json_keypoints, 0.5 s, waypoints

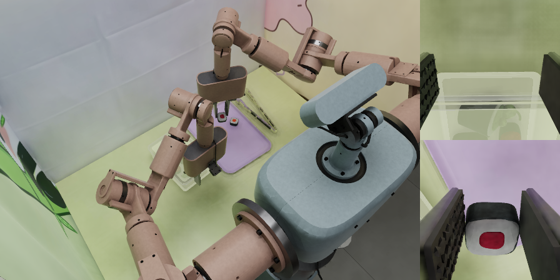R 477 -111 180, 3 -4 -100, -42 -91 2, 29. L 353 51 98, 0 1 -100, -7 100 1, 57. Camera -147 418 1180, 45 -35 -82, -61 -79 0
{"right": {"points": [472.8, -106.6, 299.5, 486.8, -89.0, 179.1, 466.3, -133.8, 180.3]}, "left": {"points": [352.9, 49.2, 217.8, 349.7, 89.0, 98.3, 355.4, 12.2, 97.4]}}

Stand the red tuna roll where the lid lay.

{"right": {"points": [458.4, -88.5, 341.2, 483.9, -72.8, 223.1, 454.7, -103.5, 220.3]}, "left": {"points": [353.3, 49.6, 217.7, 349.9, 89.0, 98.0, 355.8, 12.1, 97.4]}}
